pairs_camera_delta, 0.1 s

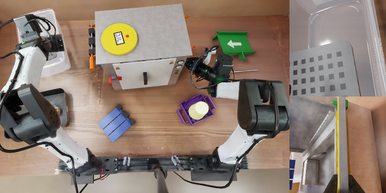R 183 -167 779, -69 -53 49, 44 23 87, 7. L -430 -238 731, -38 -36 85, 92 -16 35, 92. Camera 783, -1 -30 -96

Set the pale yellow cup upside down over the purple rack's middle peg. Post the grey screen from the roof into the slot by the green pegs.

R: position x=-17 y=+5 z=+8 rotation rx=-1.1 ry=-0.5 rz=-1.5 grip=-7 | L: position x=+0 y=+0 z=+0 grip=-1
